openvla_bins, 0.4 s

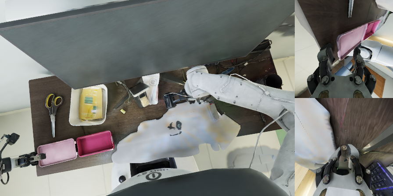R 190 -8 909, 0 21 98, -26 -94 20, 16. L -470 261 833, 69 -3 72, 68 -30 -67, 60. Camera 902, 0 -19 -98

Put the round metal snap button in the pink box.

129 134 69 123 94 132 2 128 128 128 128 128 128 126
